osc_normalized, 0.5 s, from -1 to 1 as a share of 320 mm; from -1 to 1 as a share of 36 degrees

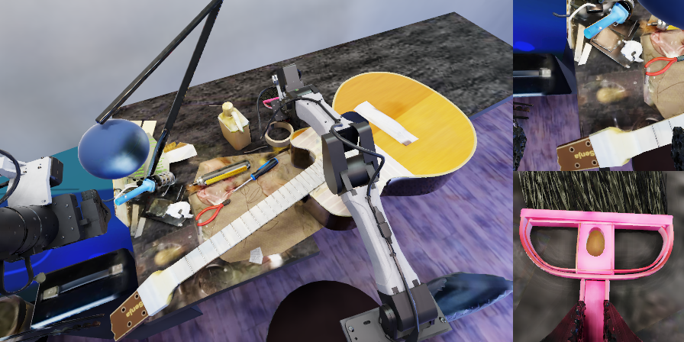R 680 -221 17, 65 -2 -76, -1 -100 2, 14. L 279 271 313, 47 -2 -88, 0 -100 2, 94. Camera 7 0 717, 55 -7 -83, -28 -96 -10

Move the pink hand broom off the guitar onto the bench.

[-0.001, -0.005, -0.001, 0.000, 0.000, 0.000, 1.00, 0.000, 0.000, 0.000, 0.000, 0.000, 0.000, -1.00]
